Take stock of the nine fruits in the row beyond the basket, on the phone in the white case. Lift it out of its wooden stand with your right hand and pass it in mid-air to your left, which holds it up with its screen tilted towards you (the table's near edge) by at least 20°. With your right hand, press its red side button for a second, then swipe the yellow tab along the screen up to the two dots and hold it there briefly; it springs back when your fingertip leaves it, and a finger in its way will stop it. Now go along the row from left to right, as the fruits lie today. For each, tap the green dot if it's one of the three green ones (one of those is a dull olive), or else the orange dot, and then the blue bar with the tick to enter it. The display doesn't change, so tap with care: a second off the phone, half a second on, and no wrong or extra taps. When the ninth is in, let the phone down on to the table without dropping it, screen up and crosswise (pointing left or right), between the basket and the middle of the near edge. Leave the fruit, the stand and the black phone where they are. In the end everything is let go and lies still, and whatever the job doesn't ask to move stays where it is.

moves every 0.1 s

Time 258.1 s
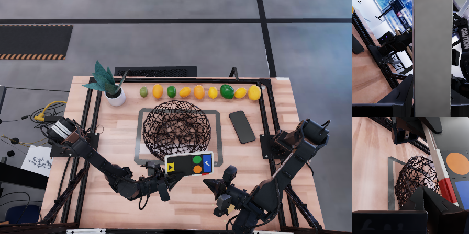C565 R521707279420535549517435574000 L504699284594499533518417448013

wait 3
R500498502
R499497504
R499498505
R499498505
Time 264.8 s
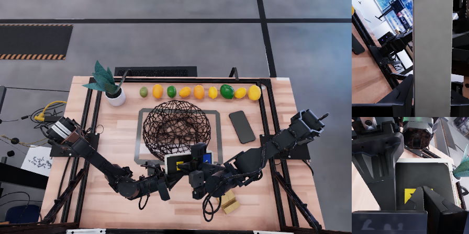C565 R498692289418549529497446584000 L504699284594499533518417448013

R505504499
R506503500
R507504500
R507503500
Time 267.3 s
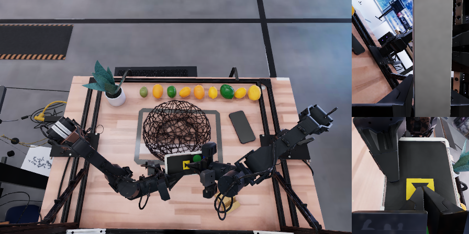C565 R506693290418549529497446584000 L504699284594499533518417448013

R499496497
R499491494
R494490494
R489492495
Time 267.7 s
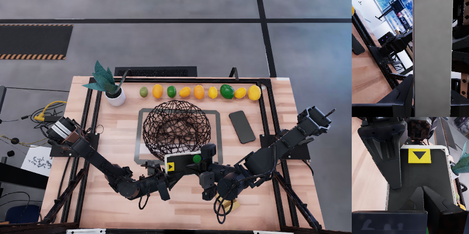C565 R505691288418549529497446584000 L504699284594499533518417448013

R487493496
R486495496
R486496497
R485497497
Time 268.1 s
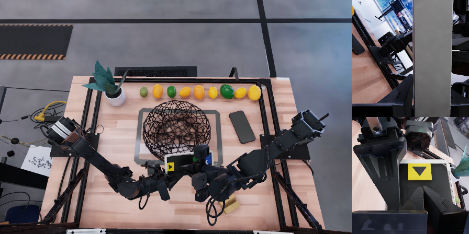C565 R499690287418549529497446584000 L504699284594499533518417448013

R490497498
R490497498
R488497499
R486497498
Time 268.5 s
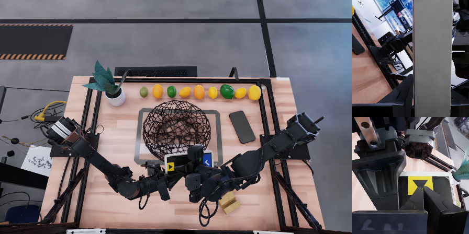C565 R494689286418549529497446584000 L504699284594499533518417448013

R490498499
R491500499
R489502501
R491505503
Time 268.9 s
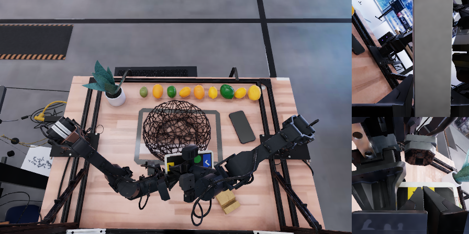C565 R490690287418550529497446584000 L504699284594499533518417448013

R495507504
R499505502
R501502501
R506502501
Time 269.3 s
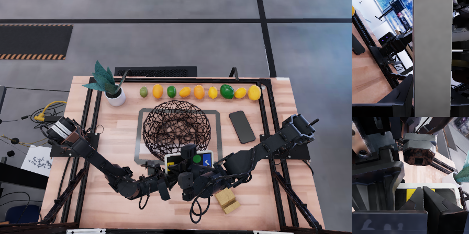C565 R490691288418549529497446584000 L504699284594499534518417448013

R510503502
R513503502
R513503502
R509502502
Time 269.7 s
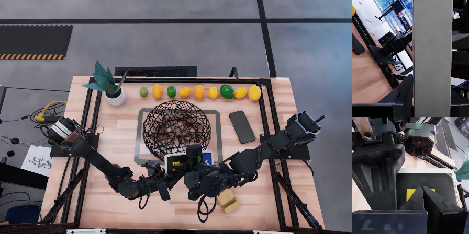C565 R494692288418549529497446584000 L504699284594499534518417448013

R508503502
R509502502
R510502502
R506502501
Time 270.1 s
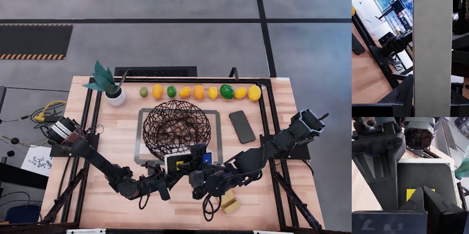C565 R498692289418549528497446584000 L504699284594499534518417448013

R505502501
R506502501
R507503501
R506503501
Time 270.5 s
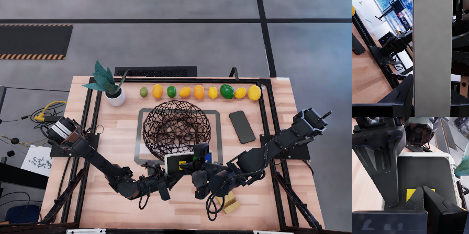C565 R500693289418549529497446584000 L504699284594499534518417448013

R504502502
R505501501
R505501501
R505502501
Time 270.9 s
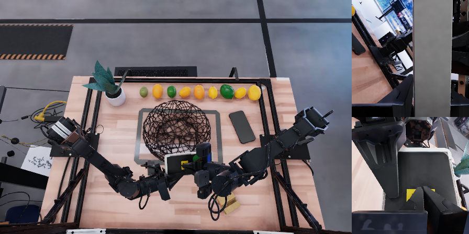C565 R502693289418549529497446584000 L504699284594500534518417448013

R505502501
R505501501
R504502501
R504502501
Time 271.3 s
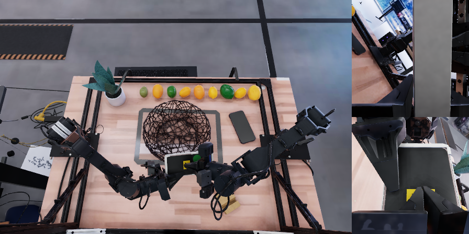C565 R503693289418549528497446584000 L504699284594500534518417448013

R505502502
R505501502
R505502501
R504502500
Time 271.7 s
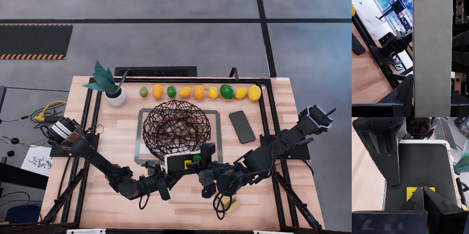C565 R505693290417549528497446584000 L504699284594500534518417448013

R502501501
hold
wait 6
R502494495
R504487491
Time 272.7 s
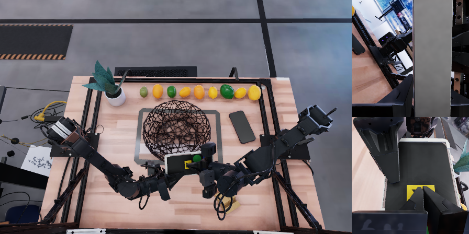C565 R506693290418549529497446584000 L504699284594499534518417448013

R508488496
R511493502
R508497503
R508497503
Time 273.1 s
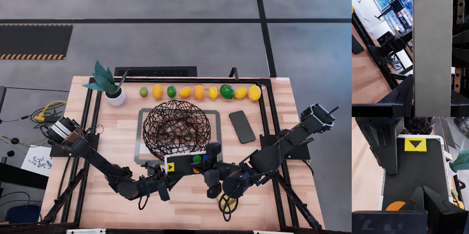C565 R510691290418550529497445584000 L504698284594499533517416448013

R511497505
R509497503
R509497504
R511497505
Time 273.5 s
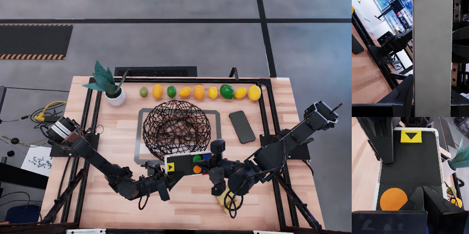C565 R514691292418550529497445584000 L504698284594499533517417448013

R508497504
R503498501
R500500501
R499504504
